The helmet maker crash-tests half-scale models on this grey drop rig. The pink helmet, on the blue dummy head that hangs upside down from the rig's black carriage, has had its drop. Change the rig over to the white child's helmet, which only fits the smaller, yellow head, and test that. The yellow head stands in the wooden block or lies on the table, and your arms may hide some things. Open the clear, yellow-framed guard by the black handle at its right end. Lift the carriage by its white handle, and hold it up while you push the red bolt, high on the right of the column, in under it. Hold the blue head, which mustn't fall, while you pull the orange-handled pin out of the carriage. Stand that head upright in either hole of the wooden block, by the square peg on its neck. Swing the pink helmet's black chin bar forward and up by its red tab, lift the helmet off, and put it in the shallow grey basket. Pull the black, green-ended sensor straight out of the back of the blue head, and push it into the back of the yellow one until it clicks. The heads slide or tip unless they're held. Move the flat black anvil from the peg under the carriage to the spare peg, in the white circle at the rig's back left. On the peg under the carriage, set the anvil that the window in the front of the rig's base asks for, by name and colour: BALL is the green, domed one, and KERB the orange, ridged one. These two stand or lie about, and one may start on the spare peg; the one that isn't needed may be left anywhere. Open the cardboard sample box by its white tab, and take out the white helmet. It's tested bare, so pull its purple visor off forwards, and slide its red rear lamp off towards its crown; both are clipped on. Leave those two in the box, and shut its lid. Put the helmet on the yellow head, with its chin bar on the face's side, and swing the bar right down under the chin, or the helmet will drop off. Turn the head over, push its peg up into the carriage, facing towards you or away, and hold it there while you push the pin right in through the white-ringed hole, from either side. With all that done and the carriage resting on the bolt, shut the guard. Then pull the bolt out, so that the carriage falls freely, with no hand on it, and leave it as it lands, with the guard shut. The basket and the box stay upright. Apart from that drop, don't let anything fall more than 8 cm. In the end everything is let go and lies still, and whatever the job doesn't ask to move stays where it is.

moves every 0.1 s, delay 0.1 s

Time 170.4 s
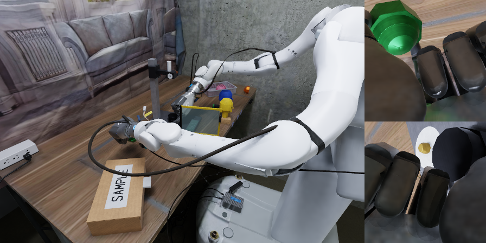C531 R486627472428564527535499594078e610563500 L447617413497592540403488521052e552563325

hold
hold
hold
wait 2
R500500500499500500460
R500500500499500500460
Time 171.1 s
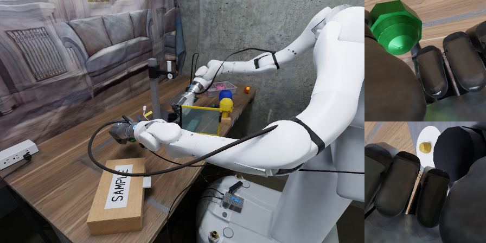C531 R485627471428564526534500594056e610563500 L447617413497592540403488521052e552563325

R500500500500500500460
R500499500500500500460
R500499500500500500460
R500500500500500500460
hold
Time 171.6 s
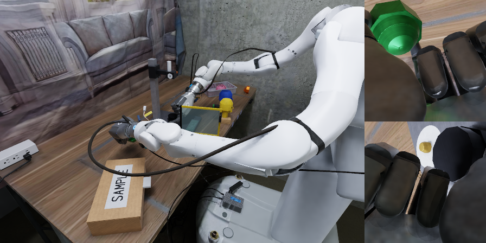C531 R485627471428564526534500594052e609563500 L447617413497592540403488521052e552563325

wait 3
R500490500
R500480500
R488475492499502500490
R476477486499505501490
R480483488499503501490
R483492490500503500490
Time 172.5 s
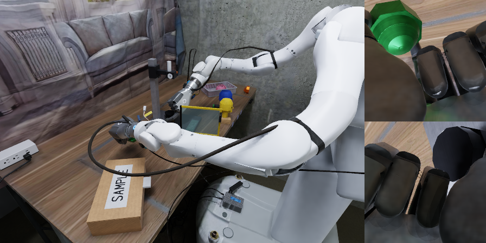C531 R480619466429565528537500593052e605561497 L447617413497592540403488521052e552563325

R482499492501505500490
R481498487500504501490
R484498491499503501490
R487499495500503500490
R492498497
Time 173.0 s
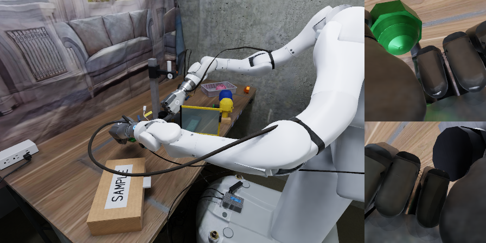C531 R473620462431565533543500590052e599560491 L447617413497592540403488521052e552563325

R493499497
R494502498500502501490
R494503497
R494504496e495496497
R495505497500501500490
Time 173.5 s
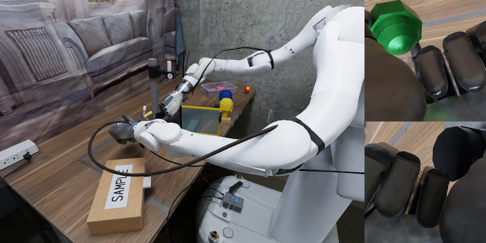C531 R470621461432565534545500589052e596559488 L447617413497592540403488521052e552563325

R494503498
R495500498
R497499499
R498498500
R499497500
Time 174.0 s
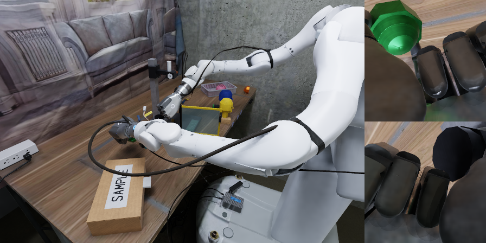C531 R469623460432565535545499589052e595558487 L447617413497592540403488521052e552563325

R499497500
R499498500
hold
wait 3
R499501501499501500490
R500503501499502500490
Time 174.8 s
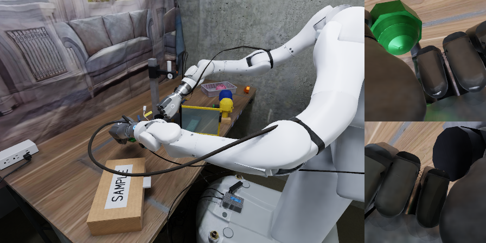C531 R469623460432564535545500589052e595558487 L447617413497592540403488521052e552563325

R500504501
R500504498
R500503498
R501504498
R501504498
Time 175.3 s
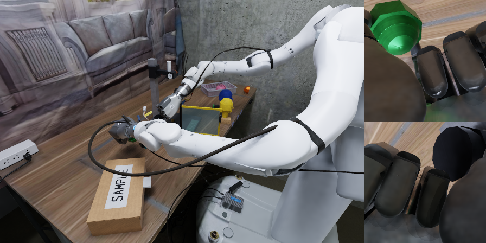C531 R469624461432564536547500588052e595558487 L447617413497592540403488521052e552563325

R501505498
R500506498
R501507498
R501507499
R501507499
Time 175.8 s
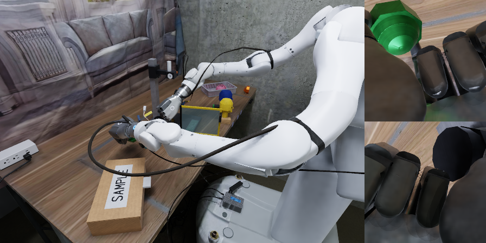C531 R469626460432565535547501588052e595558486 L447617413497592540403488521052e552563325

R501506500
R501503500
hold
hold
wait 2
R500501500501500500528
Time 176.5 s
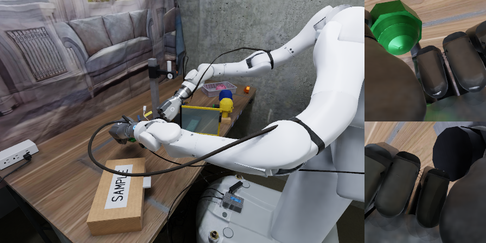C531 R469627460432565535547501588052e595559486 L447617413497592540403488521052e552563325

R500501500501500500528
R500501500500500500524
R501501499500500500505
hold
hold
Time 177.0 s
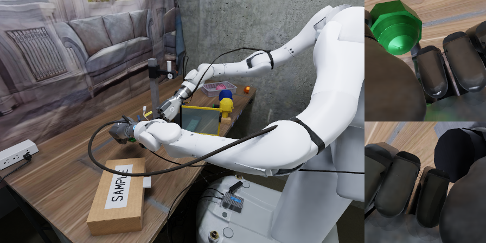C531 R468627460432564536547500588074e595559486 L447617413497592540403488521052e553563325

R502502500
R502502500 L508497510496501501490
R501502500 L515494519493502501490
R508495497 L523490529492504501490
R515489494 L525491530492504501490
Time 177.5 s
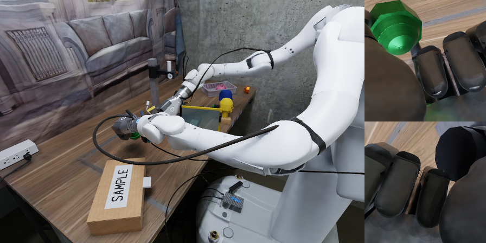C531 R470626460432564536547499588074e597560487 L451615419497594533403488523052e553563325

R516485491 L524492529492503501490
R520483501496499504500 L523491529492502501490
R524481512494498507500 L523490530493501501490
R528482520494499508500 L525490532494501501490
R516487509496499506500 L517494521496501500490
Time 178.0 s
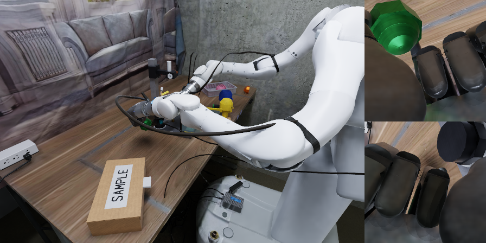C531 R480618463427561532545508589074e610566494 L461611431495598519404490526052e551564328

R515488511496499506500 L517496521496500500490
R519485518494499508500 L517497523494498501490
R523484527493499510500 L524496532494500500490
R516490517495499507500e528501516 L519498525496501499490
R515488517493501504500e523499514 L517499523496500500490
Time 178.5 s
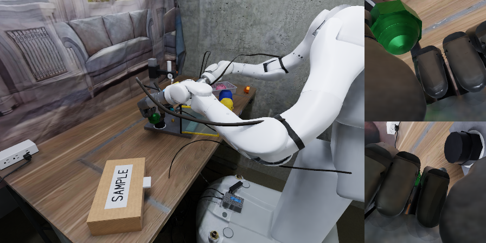C531 R488611471419553525542521588074e625570502 L469610442495599510404493526052e548566336

R516482519491501505500 L518502524494499500490
R518479526490501506500 L524503532493500499490
R513487519494501504500 L518502523495500500490
R512485518493503501500 L516506523495500500490
R515479518489504499500 L517512523493499499490
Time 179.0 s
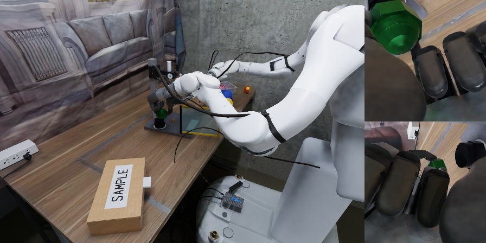C531 R495603479416551519541537583074e636570507 L475611451494600500403494524052e545568349

R516475525488505498500 L522514531493500498490
R516476524490506495500 L521517530493500499490
R515477521491507493500 L519519528492500499490
R513479517492506494500 L517520524493500499490e497498534
R508487512496503497500e505494507 L510511515496500500490
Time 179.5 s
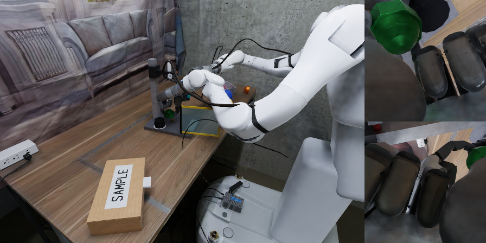C531 R503591488423561516552547571074e641568510 L485619465496599488403499524052e544570363

R508490511497504495500e504493508 L505509508497500500490
R510489509496505493500 L504510506
R509486509496504494500 L505512506498500500490
R507488510497503495500 L504510505
R505492508498502496500 L503507503498500500490
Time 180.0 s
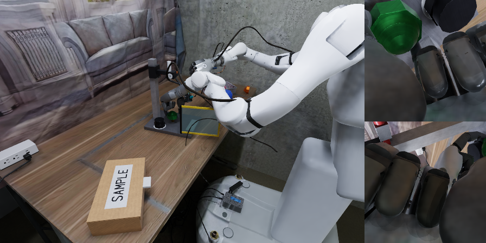C531 R508587492431570517562546564074e643566513 L487623469496599484403500524052e544570369

R503492506498502497500 L501503501
R504493505498502497500
R504493505498502497500
R504493505498502497500
R503493505498502497500
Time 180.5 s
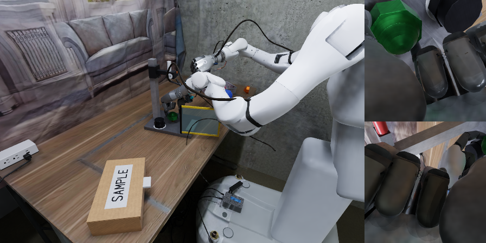C531 R510585494436575516567544560074e642565513 L487624469496598483403500524052e544570371

R502494503
R500497502
hold
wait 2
L500502501
L500504502500499501490
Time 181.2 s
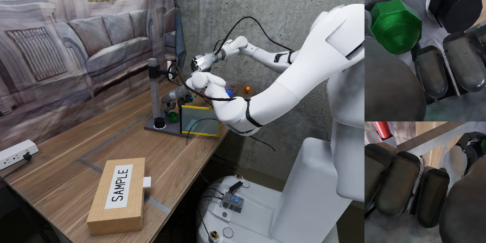C531 R510584495437576516568544559074e642565514 L487624469496598483403500524052e544570371

L500505501
L501505501
L500505499
L501505500
L501506500
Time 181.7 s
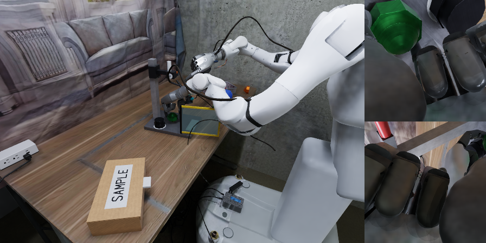C531 R510584495437576516568544559074e642565514 L487626469495598483403499523052e545570372

L501506500
L501506500
L501507500
L501507500
L500507500
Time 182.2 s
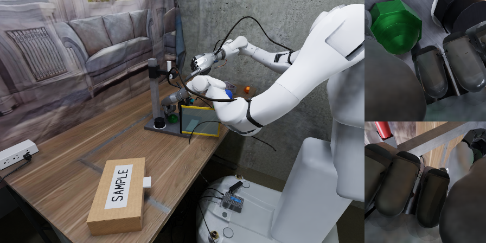C531 R510584495437576516568544559074e642565514 L487628469496598483403500523052e546571372

L500504500
L500502500
L500502500
L500502500
hold
L500502500
L500502500
L500502500
hold
L500502500
L500502500
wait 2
L500502500500501500527
L500502500500501500527
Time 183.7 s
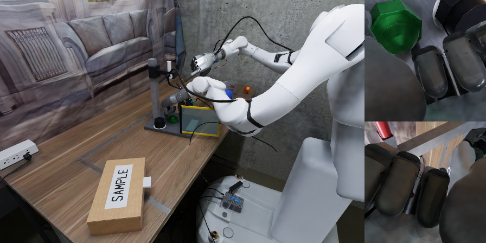C531 R510584495437576516568544559074e642565514 L487629469496598483403500523052e546571372

L500502501500501500521
L501503499500500499505
L500502499
L500502499
L501502499
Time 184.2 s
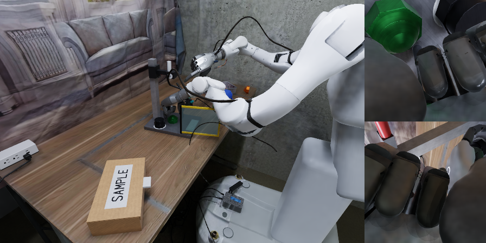C531 R510584495437576516568544559074e642565514 L487629470495598483403499523073e545571371

L501502499
L501502499
L501489500
L502475502
L492464489502500501500
L486464473503500501500
L482474462
L485482465502500501500
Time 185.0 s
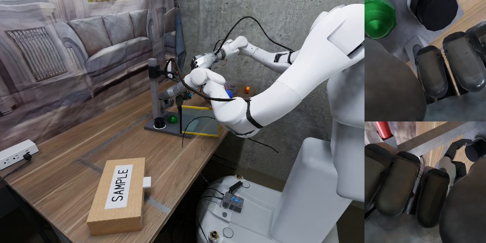C531 R510584495437576516568544559074e642565514 L483615461495599485403499523073e542568364

L487487467
L491492478
L491490478502500501500
L491489473
L486487465502499501500
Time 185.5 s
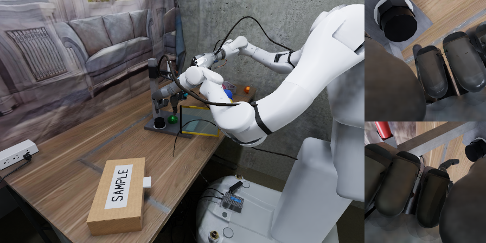C531 R510584495437576516568544559074e642565514 L478610448495599488403498523073e540565350

L490490478
L492491477
L493490472502500501500
L488487464502499502500
L492491476
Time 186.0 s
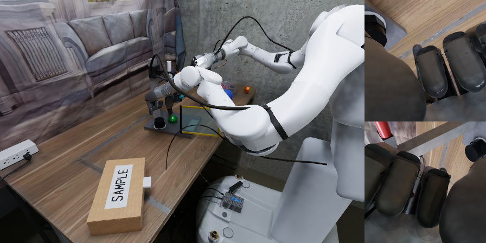C531 R510584495437576516568544559074e642565514 L473605435493599491403496522073e542560336

L494492476502500502500
L495491471503500502500
L492489462502499503500
L494492475
L496493475501499502500
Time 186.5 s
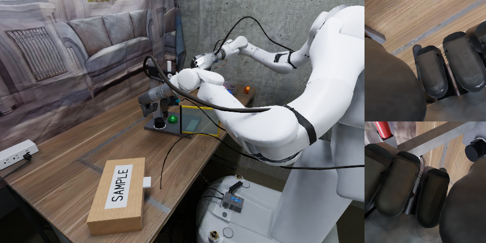C531 R510584495437576516568544559074e642565514 L469600422490599494403491521073e547554322

L498493470502500502500
L495490462502499504500
L497493474501499503500
L500496474502499503500
L503497469503499503500
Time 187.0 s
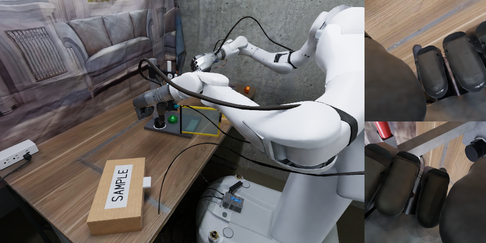C531 R510584495437576516568544559074e642565514 L468597409486599499403486519073e554547311

L502496460502498504500
L502498473501499503500
L504500473501499503500e529506486
L506501469503498505500e538510485
L507502461504497505500
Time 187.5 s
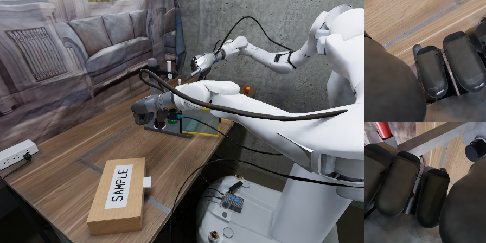C531 R510584495437576516568544559074e642565514 L468596394478597503404478516073e567545302

L506503474502498503500
L507505474501498503500
L509505471502498506500
L511510463502496506500
L509508475501497503500
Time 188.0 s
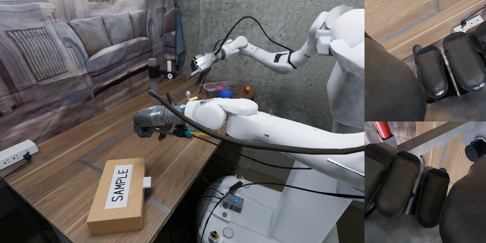C531 R510584495437576516568544559074e642565514 L471597379468595506406468510073e584547297

L509511477501498503500
L509512474501498507500
L513520465500496506500
L510516477500497502500
L510517479500497503500
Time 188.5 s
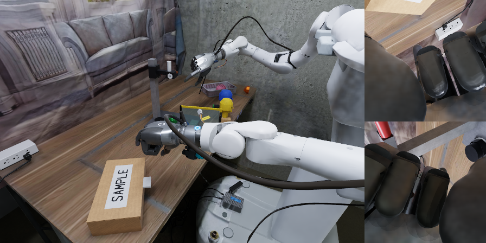C531 R510584495437576516568544559074e642565514 L475603366460592505409460505073e598548295

L509516478500497506500
L512523476500496503500
L510519481499497502500
L506511488
L505510490500499502500
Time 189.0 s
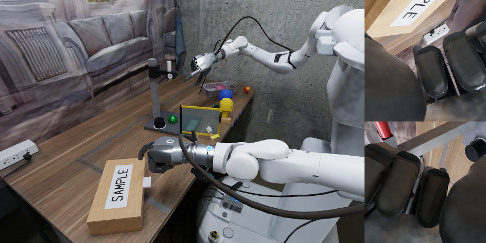C531 R510584495437576516568544559074e642565514 L478609357452588502412452502073e605549296

L505508491
L506510491500499501500
L504508493
L504508494500499501500
L504506494
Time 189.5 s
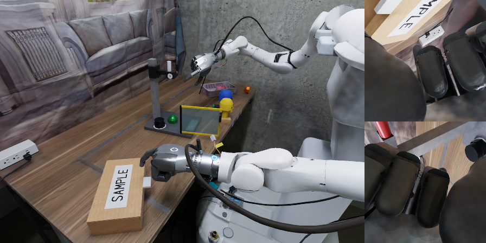C531 R510584495437576516568544559074e642565514 L479611353449586502414449500073e607549296

L504507494500499501500
L503506495
L502505497
hold
hold
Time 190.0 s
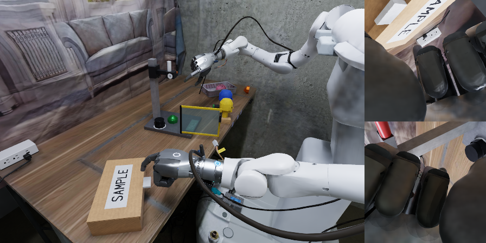C531 R510584495437576516568544559074e642565514 L480613351448585501415448499073e608551297

hold
L493510504499496502475
L486520508499492504475
L479525512500492504489
L473523511500493503500
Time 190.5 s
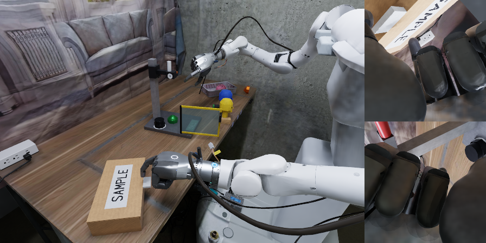C531 R510584495437576516568544559074e642565514 L475619353445583495417444494049e604557301

L472512505500496502500
L475504501
L485492499
L493482500
L497472500
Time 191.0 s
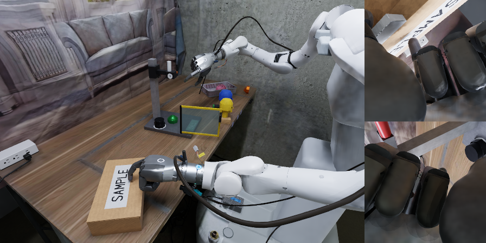C531 R510584495437576516568544559074e642565514 L466620354444582493418443491049e598563305

L497468500
L494461499
L490455499
L483451498
L478452497
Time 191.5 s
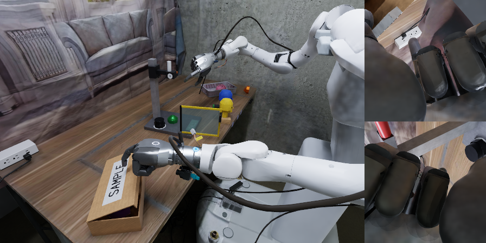C531 R510584495437576516568544559074e642565514 L462602353444583493418444490049e595557301

L472456497
L468458496
L463462495
L460467494
L460475494
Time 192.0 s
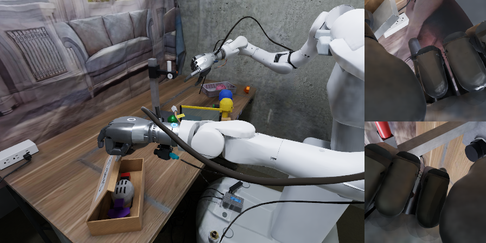C531 R510584495437576516568544559074e642565514 L447585352444583494418444491049e585553300

L461480494
L469486495
L471493497
L473497498
L475498497
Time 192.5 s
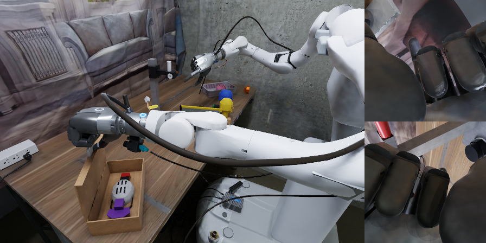C531 R510584495437576516568544559074e642565514 L431579350443582493418443491049e573551302

L480498498
L488498499
L491499500
L490501500
L490501499
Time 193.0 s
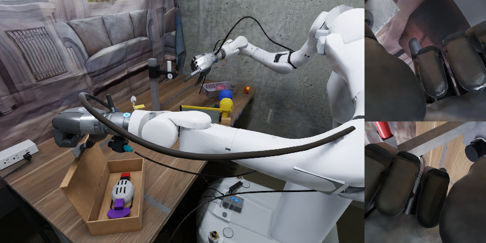C531 R510584495437576516568544559074e642565514 L424579349443582493419443490049e567550305

L491501500
L492501500
L492500500
L492500500
L494500500
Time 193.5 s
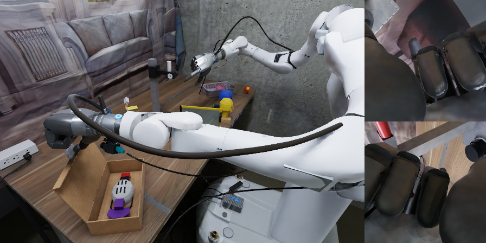C531 R510584495437576516568544559074e642565514 L420579348443582493419443491049e564550306

L498500500
hold
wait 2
L510495502500500500495
L520491503500500500495
L529498498500500496500
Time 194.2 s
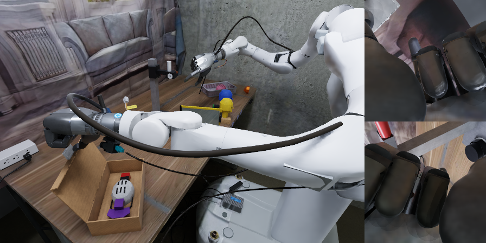C531 R510584495437576516568544559074e642565514 L423578349443582493419443491046e566550305

L534508491501500491500
L528509490501499492500
L525511489500500492500
L527516488501500489500
L526518486501500489500
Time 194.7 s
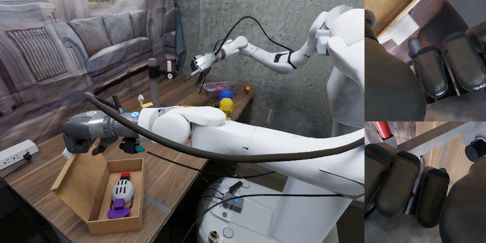C531 R510584495437576516568544559074e642565514 L437584344457590494410457490046e576548300

L525517486500500490500
L527518485500500489500
L525517486501499489500
L525517486501499490500
L527518487501500489500
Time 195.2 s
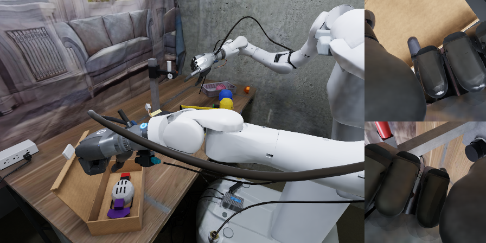C531 R510584495437576516568544559074e642565514 L450593338475597495404475489046e583546296

L526518487501500489500
L523516486500500491500
L521515487500500492500
L518514489500499492500
L514511490500499493500
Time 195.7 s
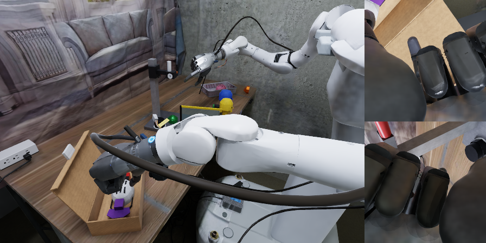C531 R510584495437576516568544559074e642565514 L461601332491600496401491489046e588544295

L510507493500500496500
L508506494500500497500
L508506495501500496500
L507505495500499497500
L506504494500499498500
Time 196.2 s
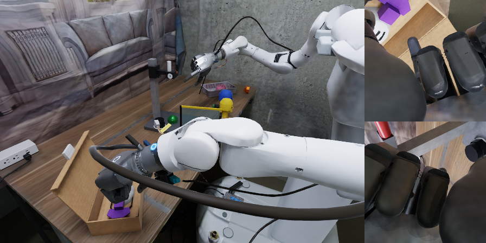C531 R510584495437576516568544559074e642565514 L465604330498600497401497489046e589543294

L506505496500500497500
L506505496500500497500
L506504495500500497500
L504502497
L501501498
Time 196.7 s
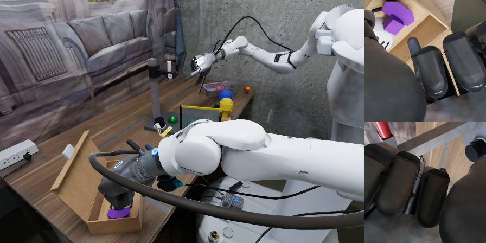C531 R510584495437576516568544559074e642565514 L468606329502600497401502489046e589543294

hold
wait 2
L494507504
L487513509501500501500
L480519515
L477523517
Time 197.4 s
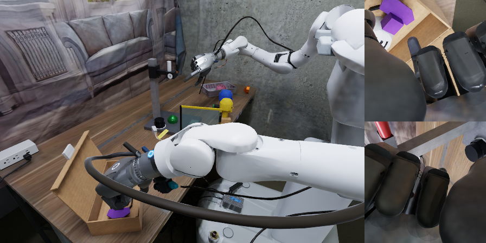C531 R510584495437576516568544559074e642565514 L463610331501600498401501489046e585544295

L481520515501500501500
L482520514
L482522513502500500500
L482520514
L490512508
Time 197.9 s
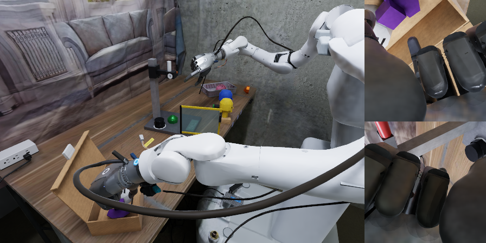C531 R510584495437576516568544559074e642565514 L454620338500600500401500489046e575547299

L495511505
L496513503
L497515503
L498511503
L498509502
